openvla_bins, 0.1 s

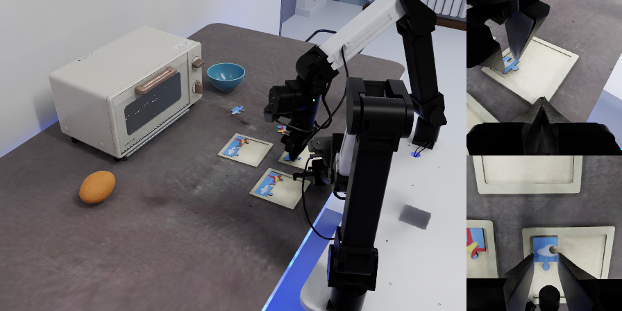R 158 -3 1222, -10 76 64, 46 -54 71, 28. L 214 37 1180, -11 -4 99, 99 -9 11, 0. Camera 758, 0 -80 -61

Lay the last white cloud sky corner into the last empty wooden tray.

127 128 127 129 128 128 52 128 128 128 128 129 128 1
